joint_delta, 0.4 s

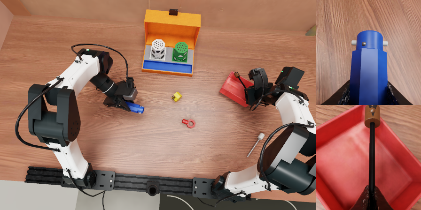R joints -24 104 67 -30 -20 -41, 390 -364 71, 47 16 -87, 34 -94 1, 5. L joints -5 118 83 -80 41 103, 284 115 92, -36 -62 -69, -93 24 26, 32. Camera 56 -8 814, 32 2 -95, 7 -100 1

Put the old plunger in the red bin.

R505508490500507497495 L500500500500500500468
